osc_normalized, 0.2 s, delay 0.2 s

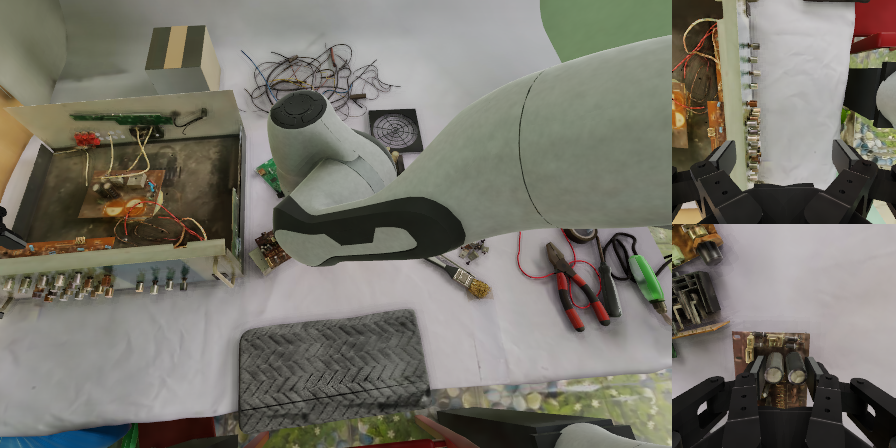R 464 31 74, 0 0 -100, -90 -44 0, 34. L 321 410 299, -4 2 -100, -100 -2 4, 85. Camera 155 14 723, 43 -4 -90, -9 -100 0

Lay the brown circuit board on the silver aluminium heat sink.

[0.002, -0.004, 0.058, 0.000, 0.000, 0.000, -0.46, 0.000, 0.000, 0.000, 0.000, 0.000, 0.000, -1.00]
